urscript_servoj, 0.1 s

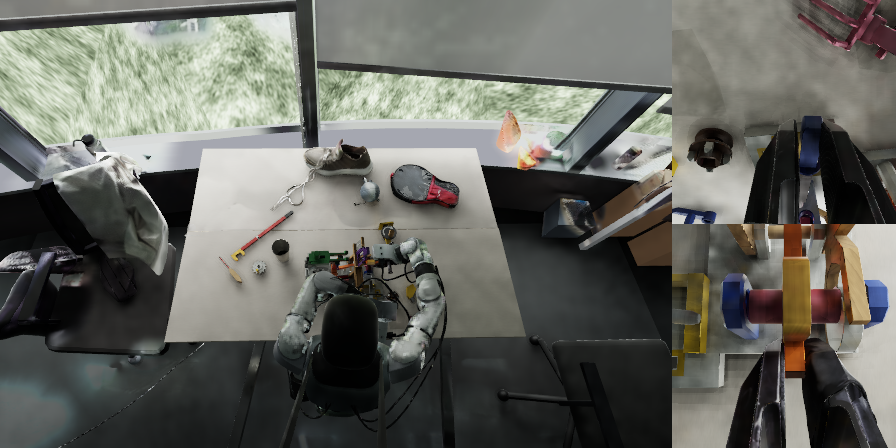R joints -80 -41 89 58 50 -16 73, 335 -93 51, -8 63 -77, 99 13 0, 10. L joints -96 1 -88 -6 19 26 -90, 166 -81 58, 18 10 -98, -2 99 10, 11. Camera -92 37 1154, 46 1 -89, 7 -100 2
servoj([-1.4038, -0.7094, 1.5527, 1.0058, 0.8669, -0.2876, 1.2662]) # right
rq_move(224) # right
servoj([-1.6720, 0.0127, -1.5437, -0.1017, 0.3346, 0.4538, -1.5743]) # left
rq_move(221) # left

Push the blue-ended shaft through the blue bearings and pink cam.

rq_move(255) # right
servoj([-1.7729, -0.0731, -1.6030, 0.0115, 0.2450, 0.5297, -1.5420]) # left
rq_move(255) # left
